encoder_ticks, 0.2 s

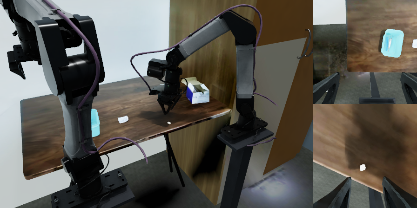R joints 43 100 62 -47 2 13, 236 -95 67, 9 4 -100, 50 -86 1, 44. L joints 12 74 90 -79 5 12, 272 353 308, 44 0 -90, -1 -100 0, 89. Camera -462 357 549, 76 -43 -48, -49 -87 0
2542,3182,2757,1511,2070,2195,44,2185,2894,3066,1145,2110,2182,89

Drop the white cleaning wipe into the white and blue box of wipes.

2547,3196,2738,1525,2064,2189,43,2185,2894,3066,1145,2110,2182,89
